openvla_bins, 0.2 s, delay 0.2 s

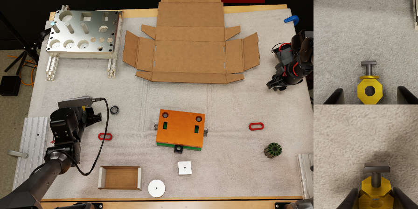R 408 -63 895, 3 30 95, 92 -39 9, 30. L -241 11 875, -5 -49 87, 99 -12 -2, 47. Camera 853, -7 -37 -93

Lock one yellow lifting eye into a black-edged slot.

128 128 128 126 117 101 13 128 128 128 128 128 128 119
